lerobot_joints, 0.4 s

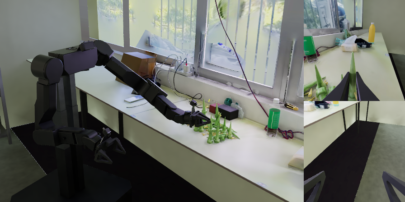R joints 4 4 -2 -105 -6 0 31, 560 -229 47, 94 0 -34, 0 -100 -2, 99. L joints 50 -20 -59 50 57 23 18, 828 217 123, 100 -1 7, -1 -100 -1, 11. Torso joints 100. Base. Camera 1425 -1320 829, -49 80 -34, 85 53 0
{"right_j1.pos": 3.7, "right_j2.pos": 4.3, "right_j3.pos": -1.6, "right_j4.pos": -104.8, "right_j5.pos": -5.6, "right_j6.pos": 0.0, "right_j7.pos": 31.1, "right_grip.pos": 99, "left_j1.pos": 49.8, "left_j2.pos": -19.8, "left_j3.pos": -58.9, "left_j4.pos": 50.2, "left_j5.pos": 57.4, "left_j6.pos": 23.5, "left_j7.pos": 18.4, "left_grip.pos": 11, "t1.pos": 100.0, "forward.pos": 0.0, "left.pos": 0.0, "turn_left.pos": 0.0}

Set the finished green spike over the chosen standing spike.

{"right_j1.pos": 3.7, "right_j2.pos": 4.3, "right_j3.pos": -1.6, "right_j4.pos": -104.8, "right_j5.pos": -5.6, "right_j6.pos": 0.0, "right_j7.pos": 31.1, "right_grip.pos": 99, "left_j1.pos": 49.6, "left_j2.pos": -19.7, "left_j3.pos": -58.9, "left_j4.pos": 50.0, "left_j5.pos": 57.4, "left_j6.pos": 23.5, "left_j7.pos": 18.7, "left_grip.pos": 44, "t1.pos": 100.0, "forward.pos": 0.0, "left.pos": 0.0, "turn_left.pos": 0.0}
